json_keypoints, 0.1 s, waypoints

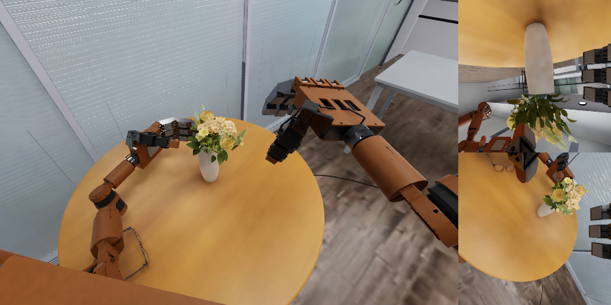R 477 -29 383, -20 32 -93, -86 40 33, 114, tips -128 -31 147, -227 -162 111, -204 -195 108, -177 -222 94. L 614 300 204, -33 -94 -1, 66 -23 -72, 114, tips -133 42 141, -208 171 110, -182 200 109, -152 224 99. Base. Head 12 46. Camera 83 12 738, 69 15 -71, 19 -98 -2
{"right": {"points": [501.6, -67.5, 494.3, 534.4, -56.0, 361.3, 419.8, -2.4, 405.2], "thumb": [-127.9, -30.6, 147.2], "index": [-226.6, -162.5, 111.0], "middle": [-203.6, -194.8, 108.1], "ring": [-177.1, -221.7, 94.4]}, "left": {"points": [654.5, 413.4, 205.5, 658.6, 285.3, 156.0, 570.1, 315.5, 252.0], "thumb": [-132.8, 42.2, 140.7], "index": [-208.1, 170.9, 110.1], "middle": [-181.9, 200.4, 109.4], "ring": [-152.3, 224.3, 98.6]}, "base": [0.0, 0.0, 0.000], "head": [0.201, 0.800]}

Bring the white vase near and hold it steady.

{"right": {"points": [501.1, -67.4, 494.9, 534.6, -57.0, 362.0, 419.8, -2.7, 404.9], "thumb": [-128.8, -29.9, 147.3], "index": [-225.6, -161.9, 111.9], "middle": [-202.9, -194.4, 108.8], "ring": [-177.0, -221.6, 94.5]}, "left": {"points": [668.3, 388.0, 178.7, 671.8, 259.6, 130.7, 584.7, 290.2, 226.3], "thumb": [-132.9, 42.9, 140.3], "middle": [-182.3, 200.7, 109.1], "ring": [-153.1, 225.0, 97.9]}, "base": [-0.4, 0.0, -0.001], "head": [0.200, 0.795]}
